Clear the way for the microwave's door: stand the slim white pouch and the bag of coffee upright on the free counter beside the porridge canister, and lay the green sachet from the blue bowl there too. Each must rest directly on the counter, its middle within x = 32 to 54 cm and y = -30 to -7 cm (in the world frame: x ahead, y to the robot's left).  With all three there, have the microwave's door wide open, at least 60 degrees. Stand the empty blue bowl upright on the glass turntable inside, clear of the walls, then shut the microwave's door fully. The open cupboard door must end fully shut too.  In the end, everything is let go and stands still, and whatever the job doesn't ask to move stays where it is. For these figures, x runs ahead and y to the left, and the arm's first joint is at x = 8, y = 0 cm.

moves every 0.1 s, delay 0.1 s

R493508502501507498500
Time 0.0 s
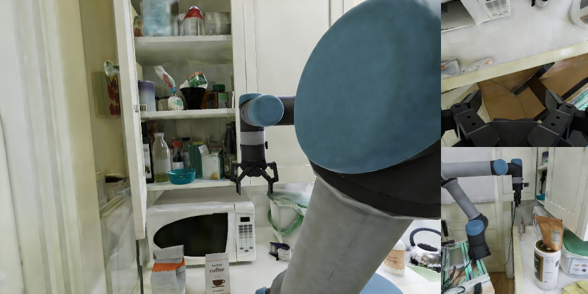C505 R525556414501600503598499479085

R485517503503514497500
R474529506505524494489
R466539507507532492489
R460547507508538491483
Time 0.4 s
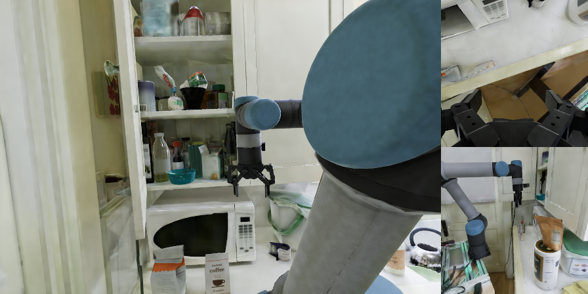C505 R521559415505600505594497466085

R456551507509542490483
R454554507509544489483
R453555507510546488487
R452557507510547488484
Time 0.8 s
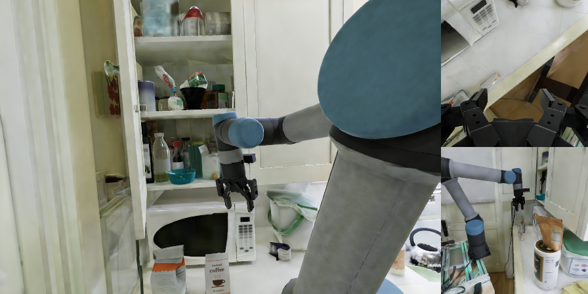C505 R510571418516598509576493435068

R451558507510548487486
R450557508511549487484
R450557508511549487486
R453554508511545488486
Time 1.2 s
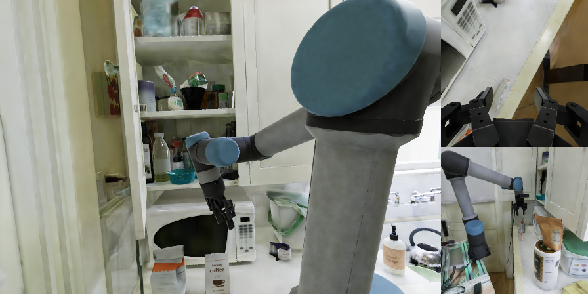C505 R500582420528596508548493413055

R456550507510542489488
R464542505508534491490
R471534504506527493493
R480523502504518495500
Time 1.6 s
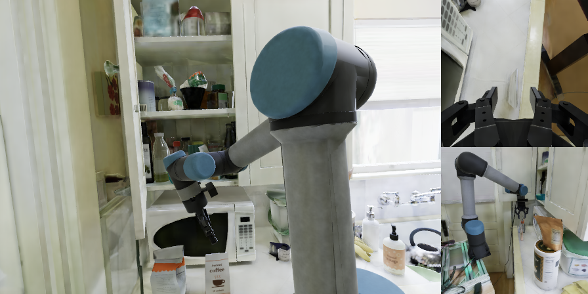C505 R488595422540592503511498401042

R488515501502511497500
R494509500501506498500
R497505499
R499503499
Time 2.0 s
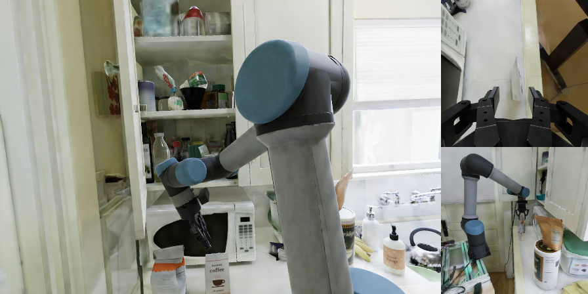C505 R485598423542591501502500400040

R500502498
R500501499
R501501499
hold
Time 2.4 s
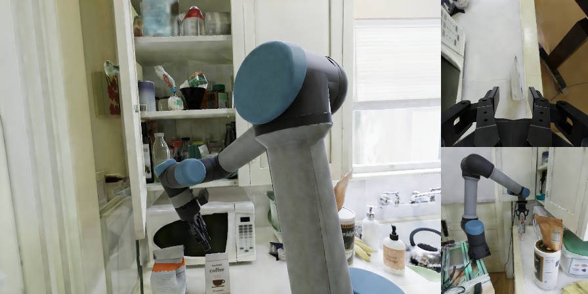C505 R485599423542591501501500400040

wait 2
R507512496500492500500
R514524492500484500500
R520537492500483500500
R523545493500484500500
R522544496500489500500
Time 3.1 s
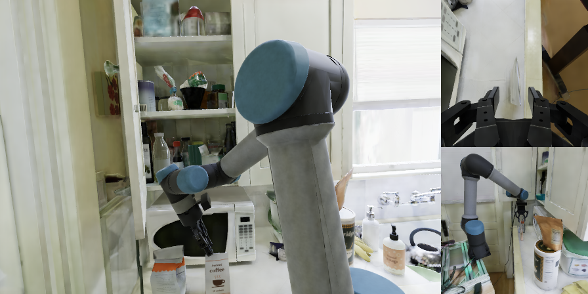C505 R488605421542590505512500401040

R521541499500494500500
R516530500500497500500
R511519500
R506510500500500500460
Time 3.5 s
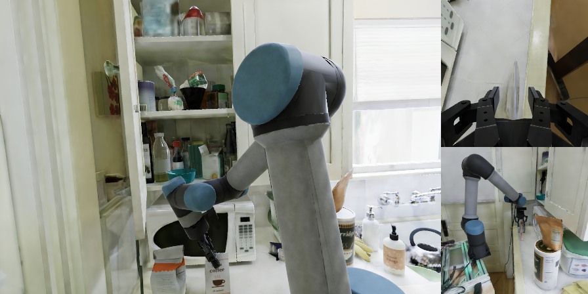C505 R492613421542591507518500402040

R503504500500500500460
R502501500500500500460
hold
R501500500500500500470
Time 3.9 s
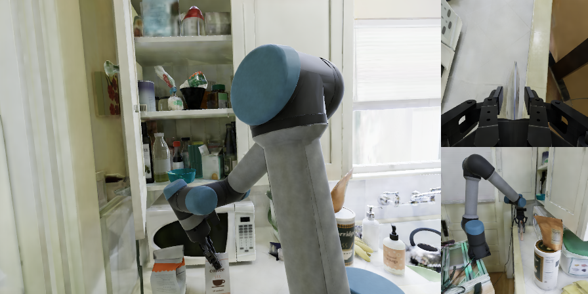C505 R493615421542591508518500402017

R501500500500500500484
R501500500500500500495
R501500500500500500494
R508488500500500500494
R514475501
R538476503500499500494
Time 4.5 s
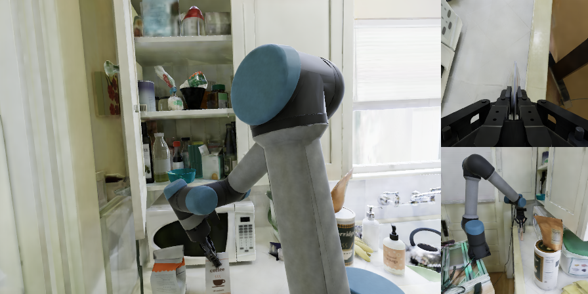C505 R494613421542590508518500402005

R561480506500498500494
R581487508
R593493509500497500494
R600496509500497500494
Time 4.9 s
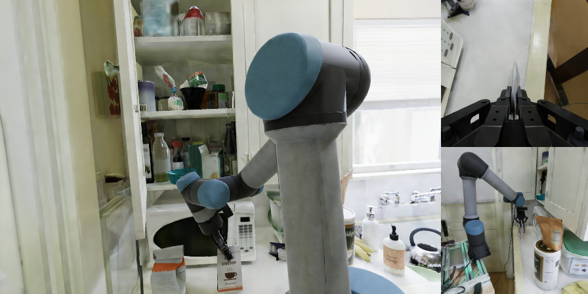C505 R506609422542590508519500402005

R603497509500496500494
R604498509500497500494
R605498509500497500494
R605499509501497500494
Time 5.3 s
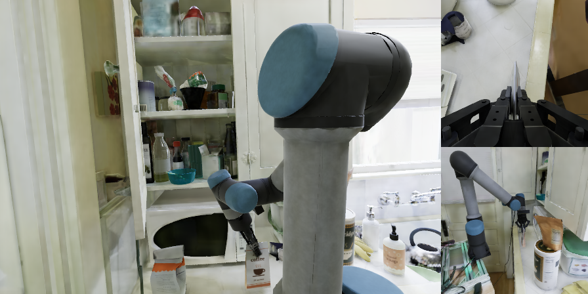C505 R531609424541591509522499402005

R605499509501497500494
R604499509501497500494
R603498509500497500494
R594502510
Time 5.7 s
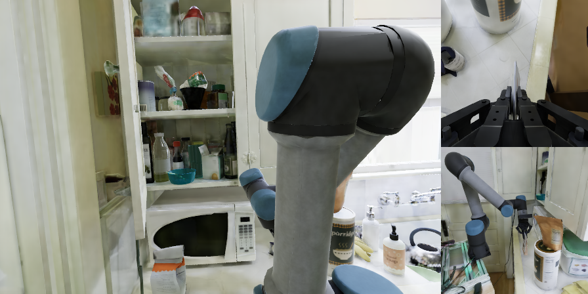C505 R559608426541591510525500403005

R585506511
R567509510
R552511509
R534509506
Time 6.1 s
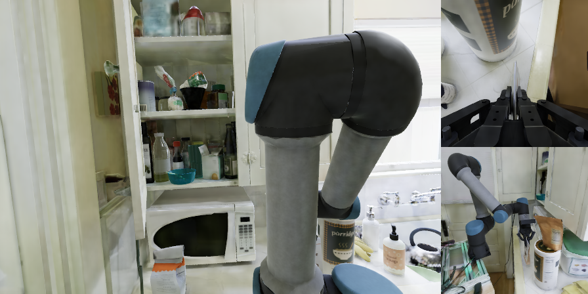C505 R577609428541591510526499403005

R520506504
R510504503
R504502502
R501501501
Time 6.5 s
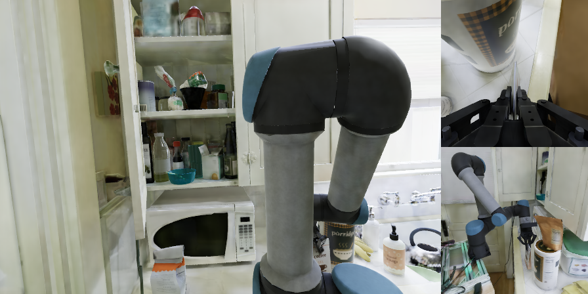C505 R584611429541591510526499403005

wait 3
R500506500
R500512500
R500512500
R500509500
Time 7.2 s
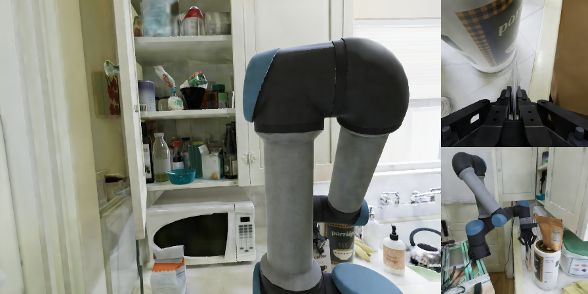C505 R584613430541591510526499403005

R500506500
R500503500
R500501499500500500529
R499499499500500500529
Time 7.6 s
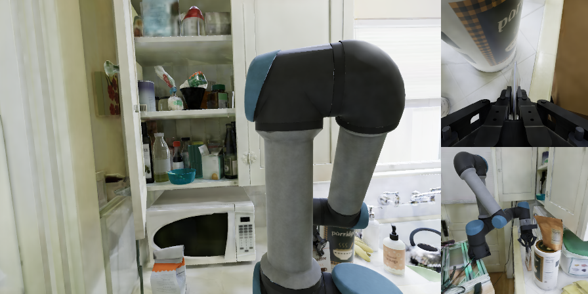C505 R584614430541591511526499403005

R499498499500500500529
R499497499500500500529
R492482497500500500522
R485467496500500500508
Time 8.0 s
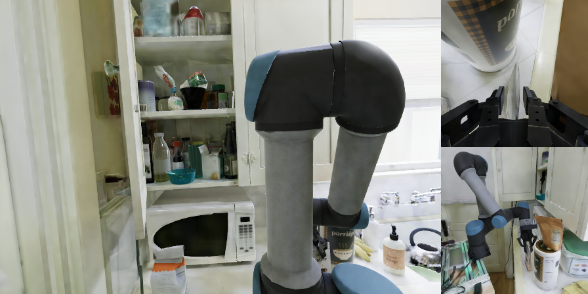C505 R583614429541591510526499403034

R468453495500500501500
R454444495499500503500
R433447496498500506508
R417453497498500509508
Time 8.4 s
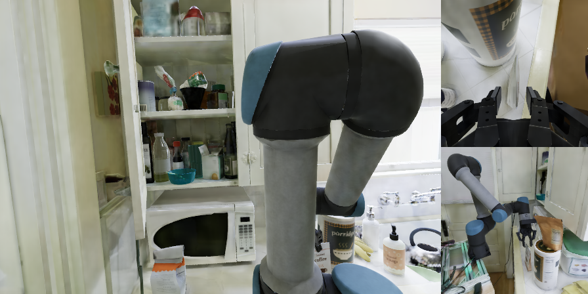C505 R577606428540591510526499403035

R405459497497500512514
R398464498497500513514
R394468498497500514513
R391471497497500515511
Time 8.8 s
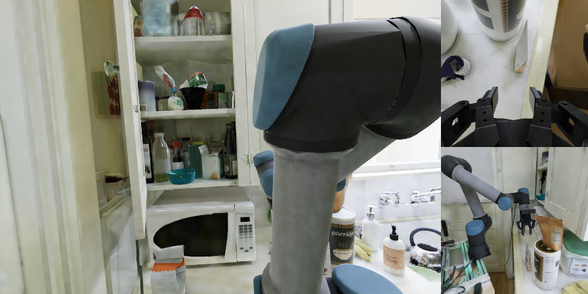C505 R553595428530595507526499403047

R390475497496500515510
R389479496496500515508
R388484495496500515507
R388488495496500514506
